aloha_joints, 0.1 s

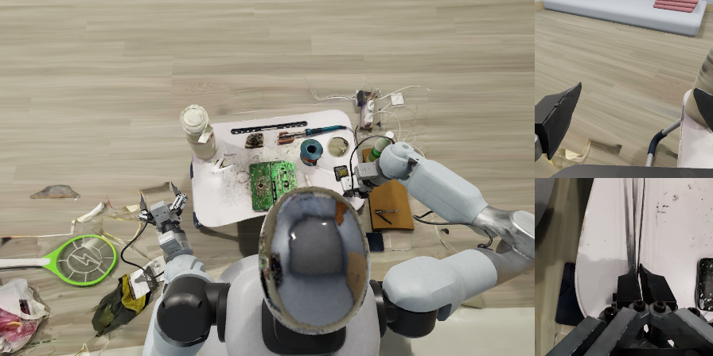R joints -13 27 -42 102 5 -19 -61, 355 -207 264, -6 34 -94, 98 17 0, 4. L joints 113 -70 -39 -135 -27 2 -32, 339 394 438, 88 40 -26, 42 -91 0, 92. Camera -11 53 1513, 33 0 -94, -2 -100 -1
[1.966, -1.227, -0.677, -2.358, -0.473, 0.031, -0.561, 1.00, -0.226, 0.463, -0.734, 1.786, 0.088, -0.330, -1.072, 0.04]

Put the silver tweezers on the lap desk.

[1.966, -1.227, -0.677, -2.358, -0.473, 0.031, -0.561, 1.00, -0.230, 0.466, -0.735, 1.783, 0.085, -0.331, -1.066, 0.00]
